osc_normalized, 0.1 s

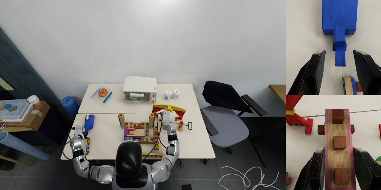R 404 -236 74, 70 -8 -71, -12 -99 0, 31. L 314 389 59, 71 2 -71, 2 -100 0, 37. Camera -111 -44 1030, 63 -2 -78, -2 -100 1

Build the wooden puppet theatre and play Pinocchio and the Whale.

[-0.004, -0.002, 0.056, 0.000, 0.000, 0.000, 0.58, 0.000, 0.000, 0.000, 0.000, 0.000, 0.000, 0.10]
